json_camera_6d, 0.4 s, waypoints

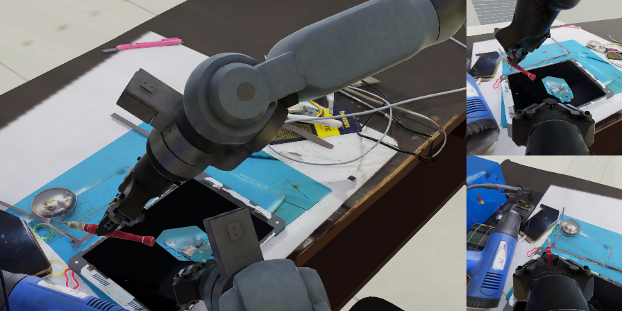R -169 94 967, -56 53 64, 26 -62 74, 9. L -58 148 970, -33 2 94, 91 -27 32, 0. Camera 757, 0 -76 -65
{"right": {"position": [-0.169, 0.094, 0.967], "rotation": [-0.786, -0.583, -0.209, 0.262, -0.619, 0.741], "gripper": 0.009}, "left": {"position": [-0.058, 0.148, 0.970], "rotation": [-0.266, -0.961, -0.071, 0.907, -0.274, 0.320], "gripper": 0.000}}

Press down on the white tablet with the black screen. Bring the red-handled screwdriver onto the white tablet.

{"right": {"position": [-0.155, 0.088, 0.976], "rotation": [-0.784, -0.589, -0.196, 0.278, -0.615, 0.738], "gripper": 0.000}, "left": {"position": [-0.054, 0.145, 0.959], "rotation": [-0.270, -0.961, -0.052, 0.908, -0.272, 0.319], "gripper": 0.000}}
